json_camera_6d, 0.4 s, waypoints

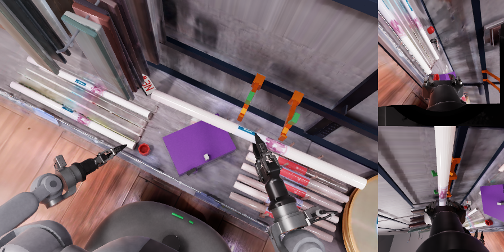R 179 36 864, -28 -87 41, -4 44 90, 28. L -254 85 1201, 66 -39 64, 53 -36 -77, 63. Camera 1291, 0 -29 -96
{"right": {"position": [0.179, 0.036, 0.864], "rotation": [0.959, -0.236, 0.157, -0.038, 0.441, 0.897], "gripper": 0.028}, "left": {"position": [-0.254, 0.085, 1.201], "rotation": [-0.524, -0.851, 0.031, 0.534, -0.356, -0.767], "gripper": 0.063}}

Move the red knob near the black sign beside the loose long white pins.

{"right": {"position": [0.206, 0.004, 0.866], "rotation": [0.965, -0.214, 0.153, -0.058, 0.395, 0.917], "gripper": 0.016}, "left": {"position": [-0.310, -0.021, 1.247], "rotation": [-0.460, -0.827, -0.325, 0.729, -0.142, -0.670], "gripper": 0.063}}
